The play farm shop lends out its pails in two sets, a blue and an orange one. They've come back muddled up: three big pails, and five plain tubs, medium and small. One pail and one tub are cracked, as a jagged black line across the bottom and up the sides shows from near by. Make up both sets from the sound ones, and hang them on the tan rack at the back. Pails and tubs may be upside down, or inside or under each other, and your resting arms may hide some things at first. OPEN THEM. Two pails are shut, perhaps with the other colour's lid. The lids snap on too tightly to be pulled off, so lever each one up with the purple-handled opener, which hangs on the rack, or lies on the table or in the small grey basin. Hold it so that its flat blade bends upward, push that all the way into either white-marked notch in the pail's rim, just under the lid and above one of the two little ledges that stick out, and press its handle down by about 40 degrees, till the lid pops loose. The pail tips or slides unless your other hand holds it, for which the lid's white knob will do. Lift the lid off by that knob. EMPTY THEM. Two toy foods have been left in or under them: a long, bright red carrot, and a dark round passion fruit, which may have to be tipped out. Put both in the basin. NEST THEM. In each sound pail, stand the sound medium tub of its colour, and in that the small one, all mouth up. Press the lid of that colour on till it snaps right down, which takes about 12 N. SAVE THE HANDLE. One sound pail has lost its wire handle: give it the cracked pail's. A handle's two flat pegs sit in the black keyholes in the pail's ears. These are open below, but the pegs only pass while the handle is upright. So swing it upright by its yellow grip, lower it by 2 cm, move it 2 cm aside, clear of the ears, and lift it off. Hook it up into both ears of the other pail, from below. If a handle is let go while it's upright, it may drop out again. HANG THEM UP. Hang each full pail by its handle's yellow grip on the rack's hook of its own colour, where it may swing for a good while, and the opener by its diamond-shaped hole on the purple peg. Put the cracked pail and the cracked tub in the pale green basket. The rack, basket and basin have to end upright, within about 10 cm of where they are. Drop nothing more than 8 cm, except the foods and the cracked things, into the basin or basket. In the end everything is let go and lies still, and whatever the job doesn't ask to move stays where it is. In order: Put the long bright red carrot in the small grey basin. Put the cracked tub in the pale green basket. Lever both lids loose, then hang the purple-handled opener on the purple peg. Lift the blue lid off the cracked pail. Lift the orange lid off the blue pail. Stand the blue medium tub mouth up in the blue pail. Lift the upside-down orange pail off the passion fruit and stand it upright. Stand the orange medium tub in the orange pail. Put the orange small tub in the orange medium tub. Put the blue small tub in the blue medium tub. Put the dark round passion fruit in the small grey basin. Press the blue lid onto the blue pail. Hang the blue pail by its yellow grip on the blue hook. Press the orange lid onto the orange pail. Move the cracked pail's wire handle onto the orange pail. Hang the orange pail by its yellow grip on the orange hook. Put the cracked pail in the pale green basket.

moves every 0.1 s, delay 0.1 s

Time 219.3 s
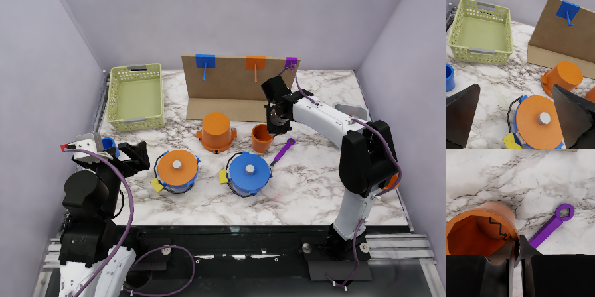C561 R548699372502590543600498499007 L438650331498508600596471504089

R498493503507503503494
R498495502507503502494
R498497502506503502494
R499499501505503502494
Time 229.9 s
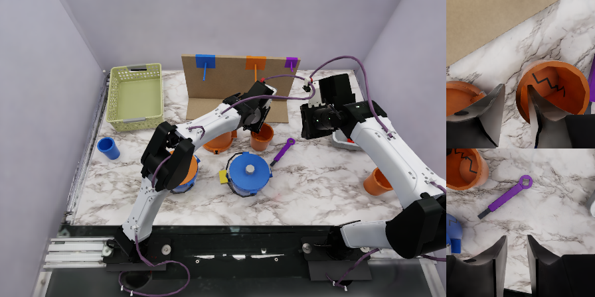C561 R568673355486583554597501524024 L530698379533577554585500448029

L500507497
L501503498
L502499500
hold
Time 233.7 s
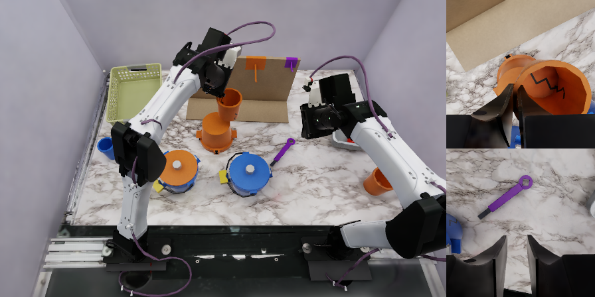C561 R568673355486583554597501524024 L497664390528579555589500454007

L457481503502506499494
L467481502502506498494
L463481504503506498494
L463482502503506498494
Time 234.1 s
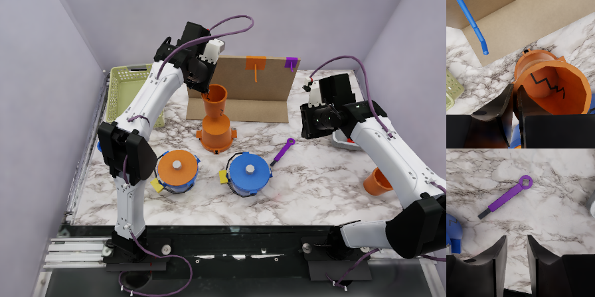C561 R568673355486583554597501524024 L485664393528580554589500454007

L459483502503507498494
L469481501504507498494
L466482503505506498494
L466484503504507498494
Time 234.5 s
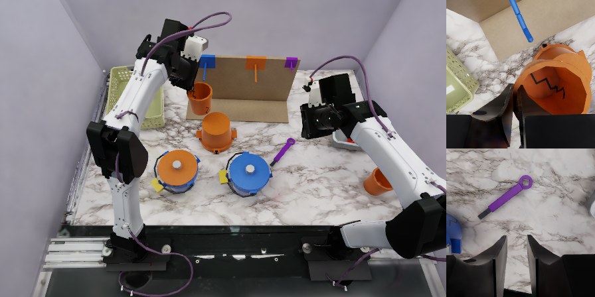C561 R568673355486583554597501524024 L474665395528580553589500454007

L462486505504507498494
L470483505505507498494
L467486505505506498494
L468489505504507498494
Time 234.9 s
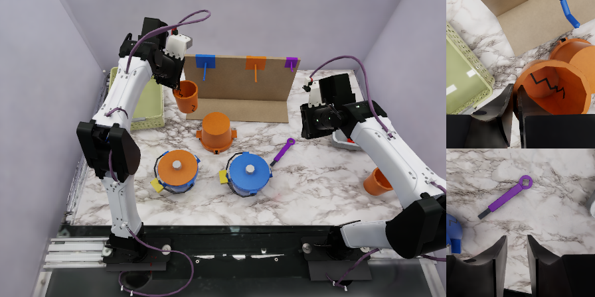C561 R568673355486583554597501524024 L461665398527580553589500454007

L464492506504507498494
L472493505503507498494
L468496507503506498494
L468500508502507498494
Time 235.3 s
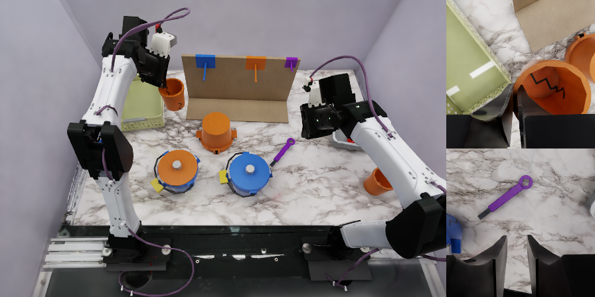C561 R568673355486583554597501524024 L449665400528579555589500454007

L465503511502507498494
L473503510501507498494
L469504510501506498494
L469503509502507498494
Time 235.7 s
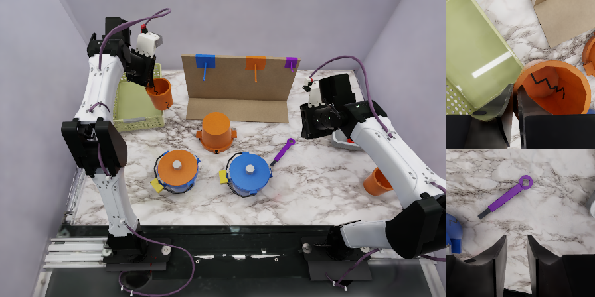C561 R568673355486583554597501524024 L438668403528579554589500454007

L465503510502507498494
L473501508502507498494
L470503508502506498494
L470505507502507498494
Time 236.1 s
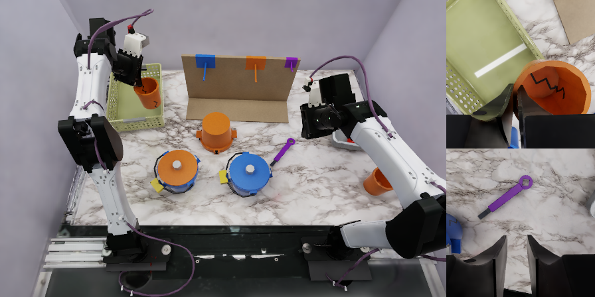C561 R568673355486583554597501524024 L427671406528579555589501454007

L467506509502507497494
L476512507502507497494
L485518503501506497494
L498526498500506497494
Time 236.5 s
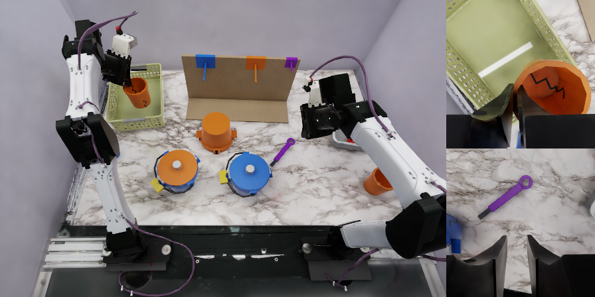C561 R568673355486583554597501524024 L417676408528579554589500454007

L505528501503507498494
L507525504506507498494
L506512507510506499494
L505499509512506500493
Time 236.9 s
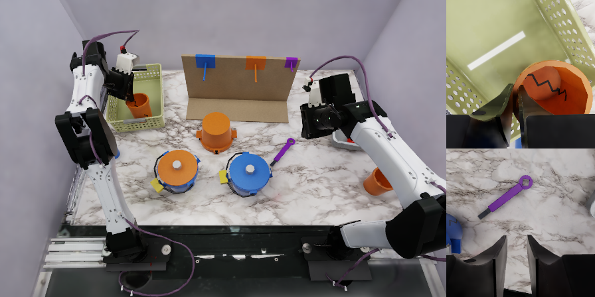C561 R568673355486583554597501524024 L417690406530582549588496453008

L504506509509505500493
L504512509507505499493
L503517509505505499493
L503519507504505500493
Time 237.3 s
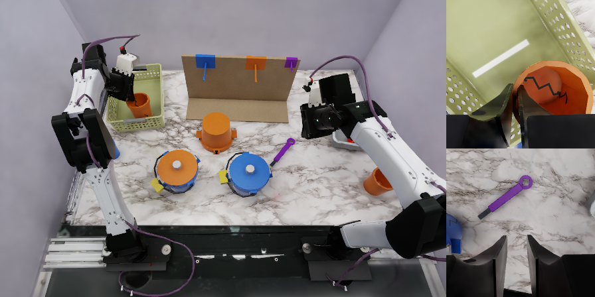C561 R568673355486583554597501524024 L417691407531578554588498452009

L502520504502504500492
L502515503501504500493
L502510505502504500493
L502509505502504500493
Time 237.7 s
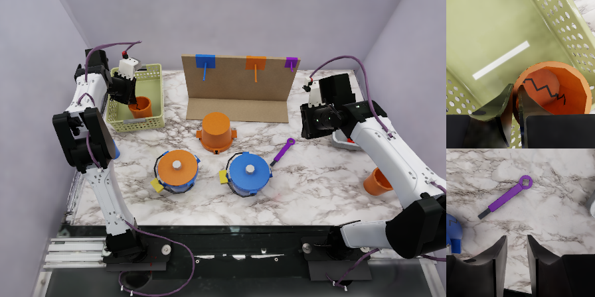C561 R568673355486583554597501524024 L417695407531578554588498452008

L502510504502504500493
L502511503501504500493
L503511503501504500493
L503508503501504500493
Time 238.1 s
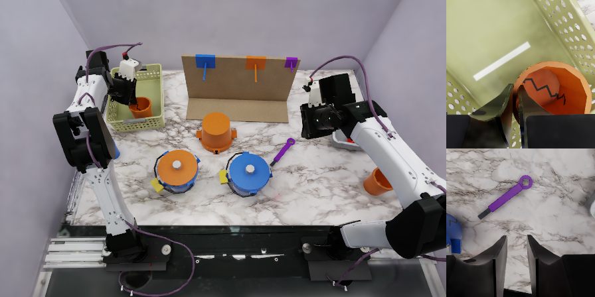C561 R568673355486583554597501524024 L417697407531578554588499452008

L503507502501504500493
L503505502501504500493
L503505502501504500493
L503505502501504500493
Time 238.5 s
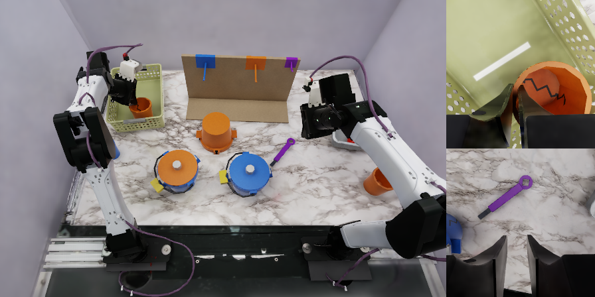C561 R568673355486583554597501524024 L417697407531578555588499452008

L503504502501504500493
L503504502501504500493
L503503501
L503501501
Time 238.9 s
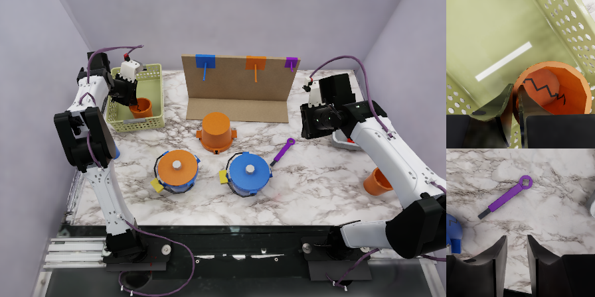C561 R568673355486583554597501524024 L417699408531578554587500450008

L502499501
L502498500
L502498500
hold
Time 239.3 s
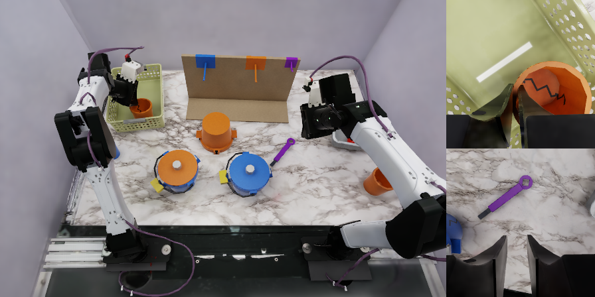C561 R568673355486583554597501524024 L418699408532578554586500449008

hold
hold
hold
hold
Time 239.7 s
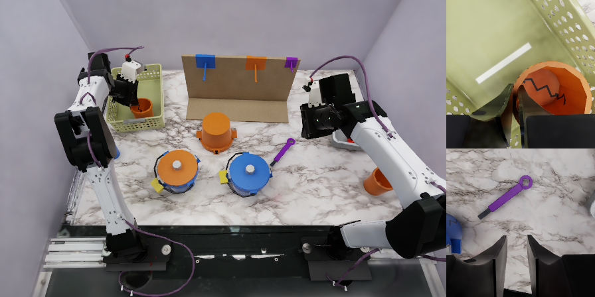C561 R568673355486583554597501524024 L418699408533577554586500448008

L499499500500499500514
L499499500500499500507
L499499500500499500506
L500500499
hold
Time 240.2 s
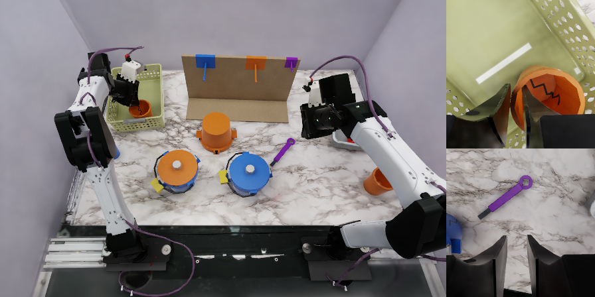C561 R568673355486583554597501524024 L418699408533577554586500448015

hold
L499498500
L499497501
L499497501
L499497501
L499497501
L499497501
L499497501
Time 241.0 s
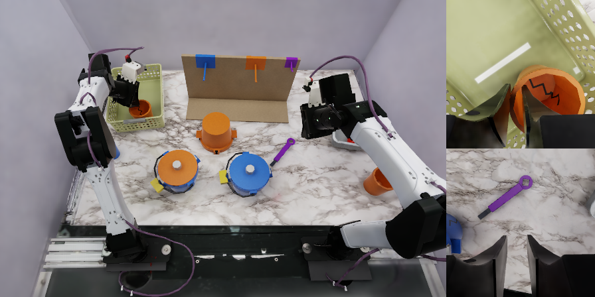C561 R568673355486583554597501524024 L418699408533577554586499449015

L499497501
L499497501
L499497501
L499497501
L499497501
L499497501
L499497501
L499497501
L499497501
L499498500
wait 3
R500503500498504500518 L500494499
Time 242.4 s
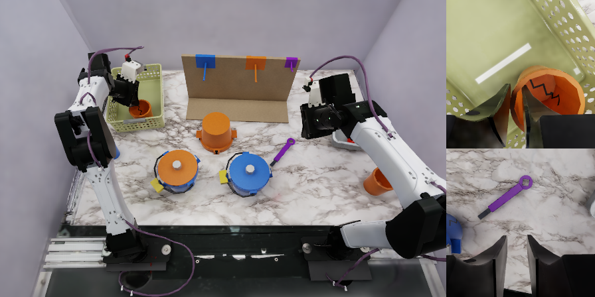C561 R568673355486583554597501524024 L418699408533577554586500449015

R499506501495508501518 L500488499
R497514503491514502514 L500477499
R496522504487519502500 L500469499
R495529503484522502500 L509467489499503499500
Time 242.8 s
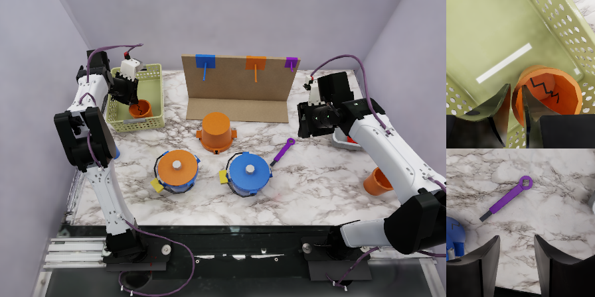C561 R568674357488584553598503517042 L418695409532577555586500449015

R494532500483524502500 L517470477498505499500
R495528499485524502500 L527479464497508499500
R496523499487522502500 L535483458498511499500
R497520499488520501500 L539490455498513499500
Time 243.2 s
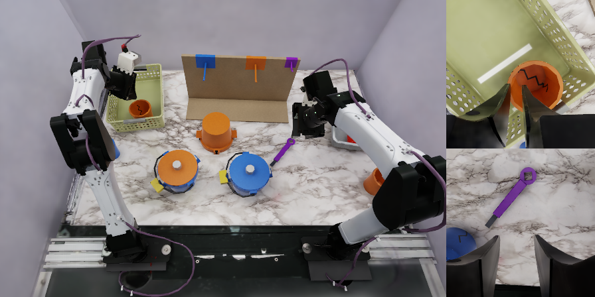C561 R565684358496592540600507495042 L422685403533577554585501447015

R499513498492515500500 L530498468498511499500
R499515497491514500500 L528501470498511498500
R498517496490515500500 L529502469499511498500
R497520497488516500500 L534502461498513498500
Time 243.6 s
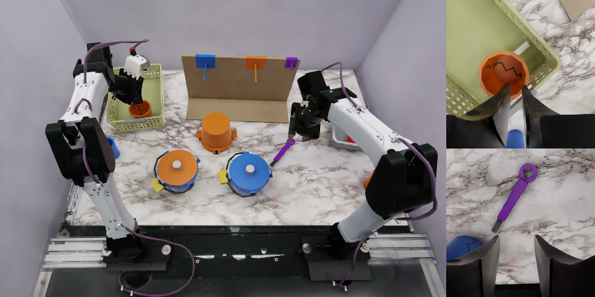C561 R564688360498594534598509481042 L429683394537578551581501441015

R499517496490513499500 L529498471500511498500
R499517494490513499500 L530493473502512498500
R499516494490514500500 L530496470501512498500
R497518497489515500500 L534501462499513498500
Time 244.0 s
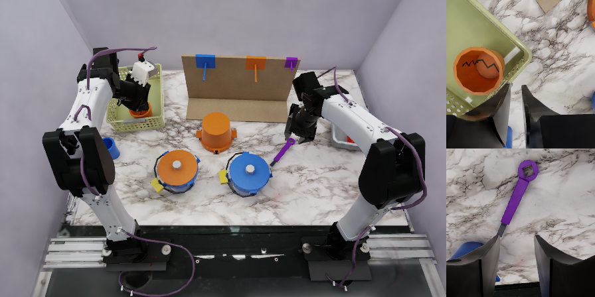C561 R563692361500596527595509469042 L437680385540578548576501435015

R499517496490512499500 L529501471499511497500
R499518494489513499500 L530499471499512497500
R499517493488514500500 L529501468498511497500
R497518495487516501500 L534504459497513498500
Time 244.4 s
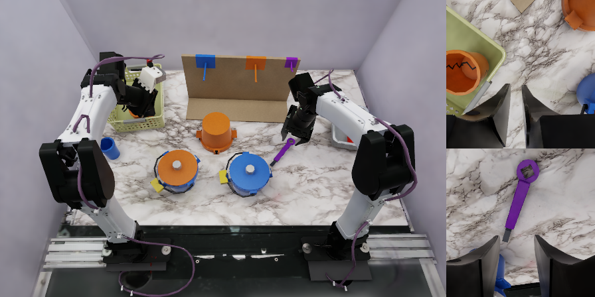C561 R561697362502598521590507458042 L444677378544577546570503429015

R498515494489512500500 L529504465497511498500
R498516491488513501500 L529501466498511498500
R498515490487513501500 L528502465497511498500
R497516493487516502500 L532505458496512498500
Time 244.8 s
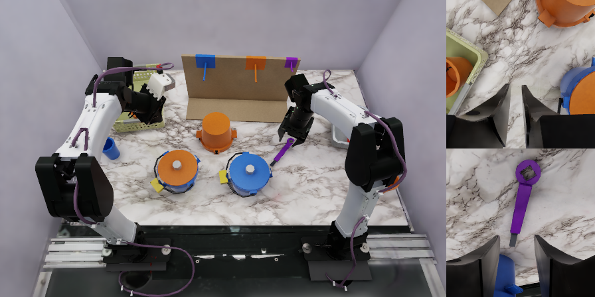C561 R560701363502599514585505448042 L452674370547577543564503424015

R499514492488513501500 L526506466496510498500
R502511489489510500500 L524505468496510498500
R504506488491508500500 L521507471495509498500
R504503490492506500500 L522510469494509498500
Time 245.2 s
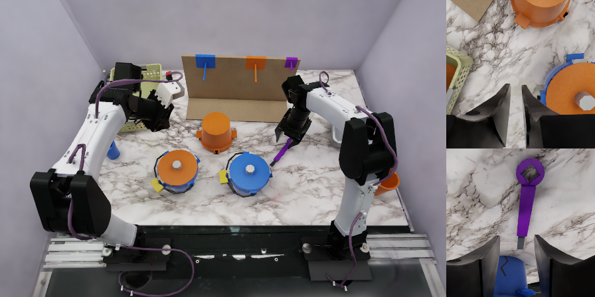C561 R558704363502600508580503441042 L459671362551576540558504419015

R504504490493506500500 L522509469494509498500
R504505490492505499500 L518508472495507498500
R505505490492504499500 L514509477495506499500
R505505490493503499500 L512511479494505499500
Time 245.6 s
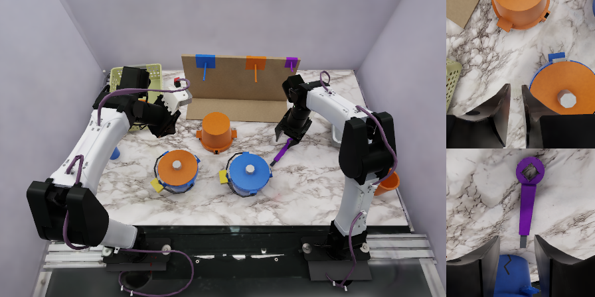C561 R558704364501600507579503438042 L464670356553576537553504415015

R505505489493503499500 L510512481494504499500
R505504489493503499500 L509513482494504499500
R505504490494502499500 L509512482494503499500
R504503492495501499500 L509511483494503499500
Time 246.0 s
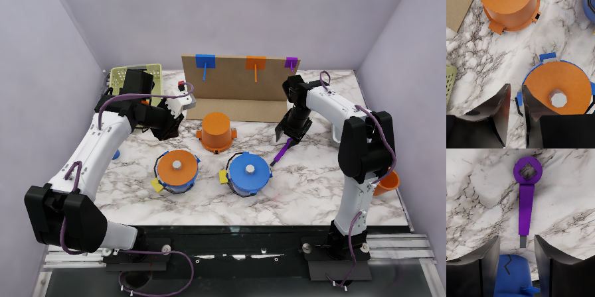C561 R559705362502600503577501437042 L467670353555576535550504413015

R502501496 L508511484494503499500
L505513486494502499500
L503514488494501499500
L502514489494501499500
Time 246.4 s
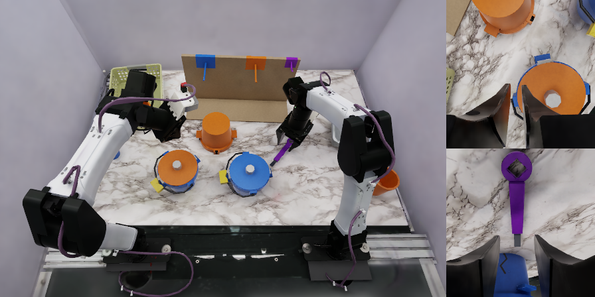C561 R559705361502600500577499436042 L468669352555576535549504413015

L502513490494501499500
L502513491494501500500
L502511492495501499500
L503507494496501499500
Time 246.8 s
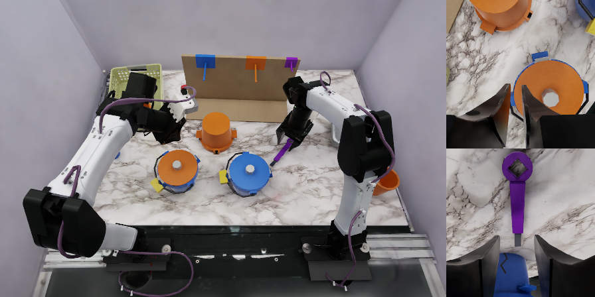C561 R559705361502600501577499436042 L468671351555577533549502413015

L503505496
L502502498
L502501499
hold
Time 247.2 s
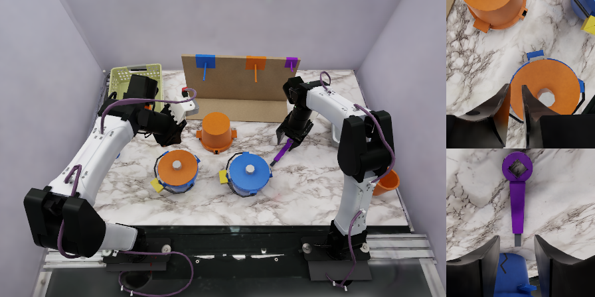C561 R559705361502600501577499436042 L469672349556577531548500412015

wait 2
R499502499497500503500
R499504499494500505500
R499507498488501510500
R499509495483500513500
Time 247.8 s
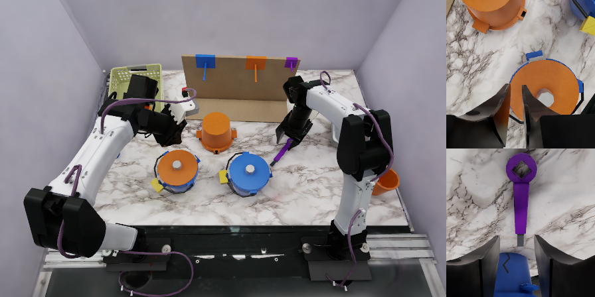C561 R559706363498600498576500435042 L469672349556577530548500412015

R499510492480500516500
R497509488478499517500
R495509486480498517500
R494508485482498515500
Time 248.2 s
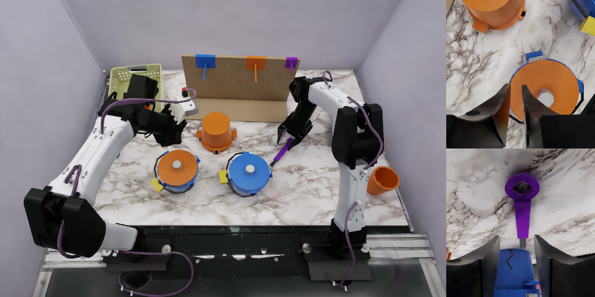C561 R560711364485597482575499433042 L469672349556577530548500412015

R495508486487498511500
R495507487491498507500
R496503490495498505500
R497502492497498503500
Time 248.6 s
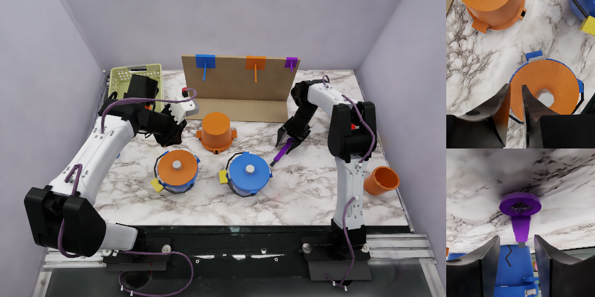C561 R559714362478594473575499434042 L469672349556577530548499412015

R498505492497499503500
R499506493497499502500
R499509492497499502500
R499511492497499502500
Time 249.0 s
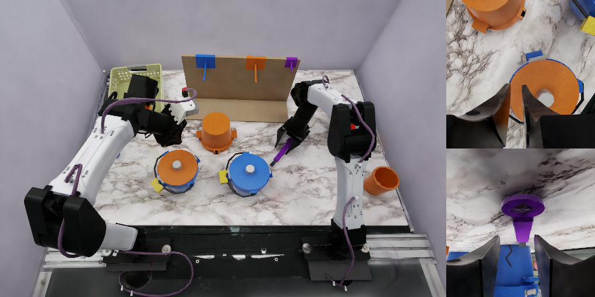C561 R559715362477594473575500434042 L469672349556577530548499412015

R499510492497499502500
R500509491497499502500
R500509490496499501500
R500507489496499501500
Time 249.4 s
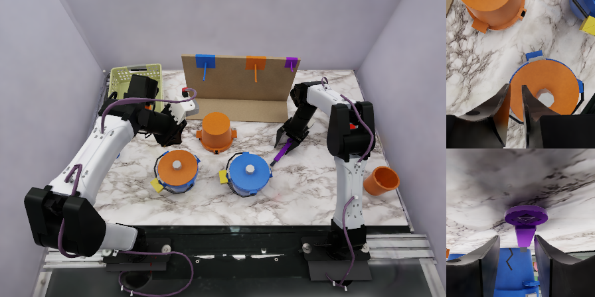C561 R558716363477594474575501434042 L469672349556577530548499412015

R500506489496499501500
R500505489496499501500
R500504489496499501500
R500504489496499501500
R500504489496499501500
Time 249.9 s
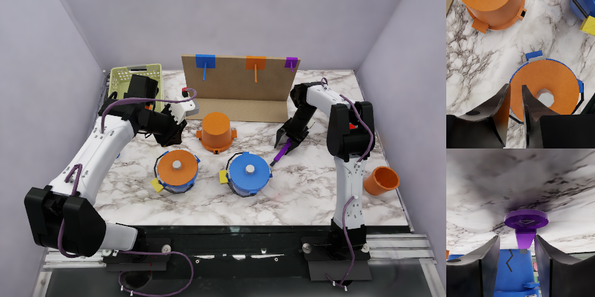C561 R558717363477594473576500434042 L469672349556577530548499412015

R500504490497499501500
R500502494
R499500498
hold
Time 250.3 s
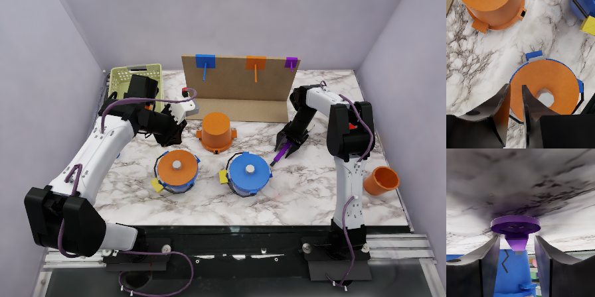C561 R558718360476592470576499435042 L469672349556577530548499412015

hold
hold
R500499501500500500460
R500499501500500500460
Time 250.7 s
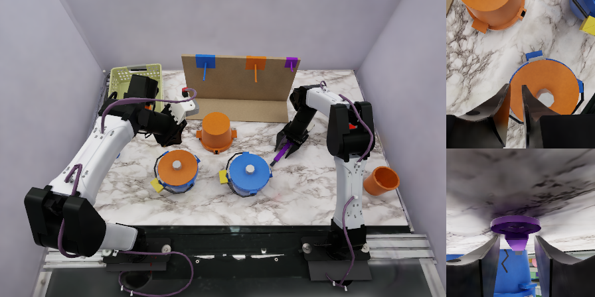C561 R558718360476592470576499435031 L469672349556577530548499412015

R500499501500500500470
R500499502501500500484
R500499501501500500484
R500499501500500500484
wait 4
R500496501 L512501497500503500540
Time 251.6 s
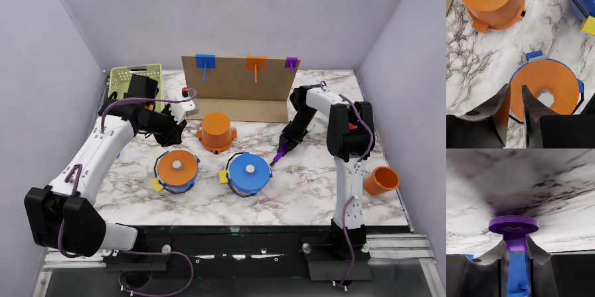C561 R558718360476592470576499435017 L469672349556577530548499412015

R500493501 L524503492500505501540
R500490500 L537504488500507501537
R500488498 L541505488501507501509
R501487496 L541506491501506501506
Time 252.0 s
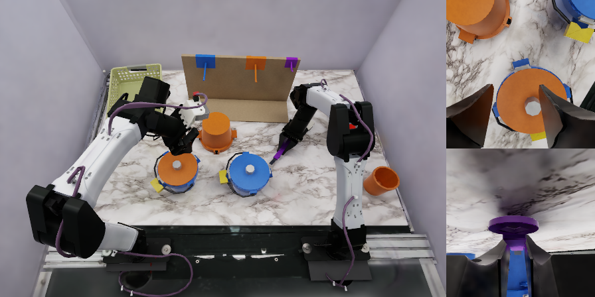C561 R558716361476593471576500435017 L479673344558578523539498408061

R501488496 L528505498502503501500
R504484494500503499490 L529505499502502501500
R507479492502505497490 L531503499503502501500
R509474490503507496490 L540502496504504501500
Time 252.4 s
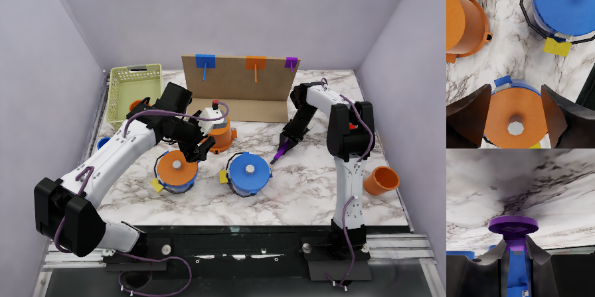C561 R559716360476592470576498435017 L489675340558579518533497406062

R509474490504506496490 L533500499504503500500
R513471489506509494490 L533498502504503499500
R518471484506511492490 L535495504505503498500
R523471478506514490490 L544494503506504498500
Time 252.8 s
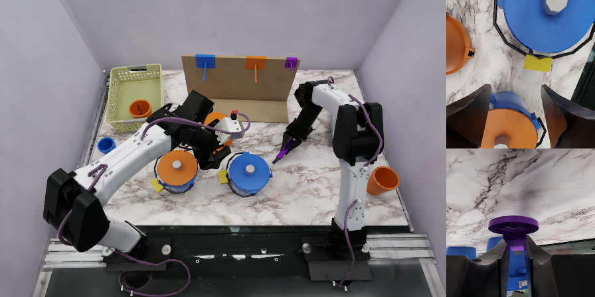C561 R560710357476593473573498431017 L498678335558581512527495404062

R520476485506512491490 L539491503506504497500
R520476487507512491490 L539490504506503497500
R521478486507513491490 L539490505506503497500
R524477479506514490490 L546490503506504497500
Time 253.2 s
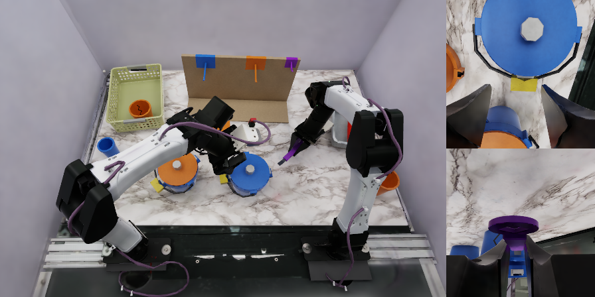C561 R566702351480596479564497423017 L509680332557582507520495402062

R521480484506512491490 L540491502506504496500
R522476484507513490490 L531491504506502496500
R524475480506514489490 L525489508506501496500
R525477475505515489490 L524488509506501496500
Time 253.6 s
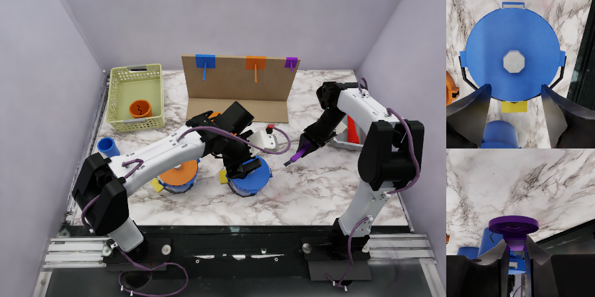C561 R571695346484598486555497417017 L518681328557582504514495401062

R529473473505517488490 L521488509506501496500
R529472471505517487490 L514489510505500496500
R527476471504516488490 L509488511505499496500
R526480472503515488490 L508487512505498496500
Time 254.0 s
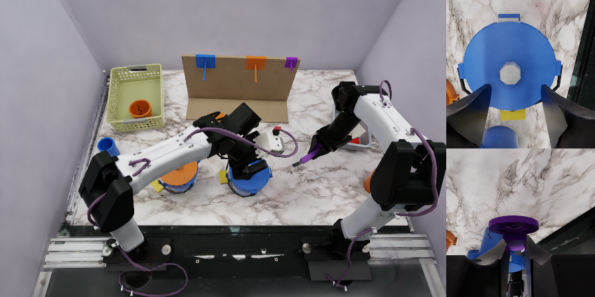C561 R577687341490599494544499410017 L522681328557582503512496401062

R523484475502514489490 L508488512505498496500
R521488479501512490490 L508488512505498496500
R518491481500511491490 L507489511505499496500
R515493483500509492490 L505493508503499497500
